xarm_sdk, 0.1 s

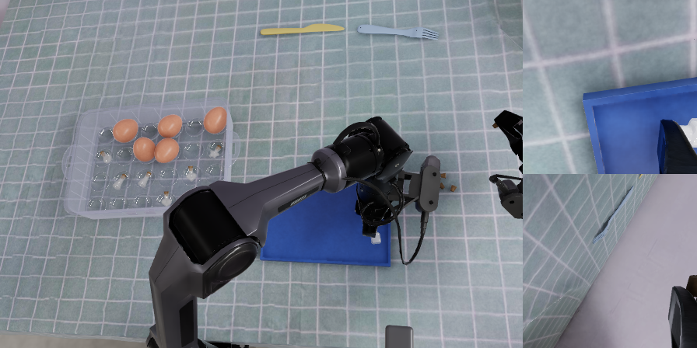R 345 -184 146, 82 46 -35, 8 50 86, 7. L 257 6 26, -3 4 -100, -98 17 4, 25. Camera -30 7 863, 38 21 -90, 6 -98 -21
right.set_servo_cartesian([344.7, -183.8, 145.7, 112.0, 21.6, 128.1])
right.set_gripper_position(62)
left.set_servo_cartesian([257.2, 5.9, 26.4, 177.7, 2.0, -100.0])
left.set_gripper_position(211)

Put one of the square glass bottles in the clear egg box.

right.set_servo_cartesian([344.8, -183.8, 145.8, 112.0, 21.6, 128.0])
right.set_gripper_position(18)
left.set_servo_cartesian([263.1, 2.2, 39.1, 178.9, 0.6, -99.4])
left.set_gripper_position(176)
